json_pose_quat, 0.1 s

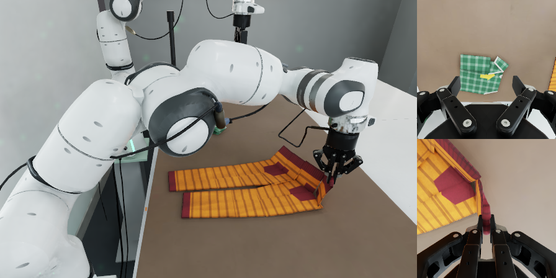R 708 -200 103, -2 -5 -100, 93 -36 0, 12. L 526 411 342, -4 -1 -100, 1 -100 1, 88. Camera 297 -800 595, 7 87 -49, 100 -8 0
{"right": {"position": [0.708, -0.200, 0.103], "rotation": [0.015, 0.823, 0.567, -0.020], "gripper": 0.012}, "left": {"position": [0.526, 0.411, 0.342], "rotation": [0.005, 1.000, 0.003, -0.021], "gripper": 0.088}}

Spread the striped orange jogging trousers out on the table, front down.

{"right": {"position": [0.720, -0.203, 0.101], "rotation": [0.002, 0.833, 0.553, -0.003], "gripper": 0.000}}
